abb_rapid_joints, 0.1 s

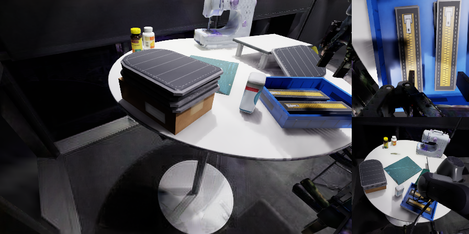R joints 0 -10 -7 -151 6 141 114, 419 -41 113, 3 5 -100, 82 -57 -1, 61. Camera 289 508 273, 64 -44 -63, -54 -84 4
MoveAbsJ [0.4,-10.4,-7.2,-151.4,6.5,141.2,114.5], vmax, fine, tool0;
g_MoveTo 60.7;

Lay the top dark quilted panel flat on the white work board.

MoveAbsJ [1.0,-13.0,-5.4,-153.2,4.4,139.7,116.3], vmax, fine, tool0;
g_MoveTo 60.4;
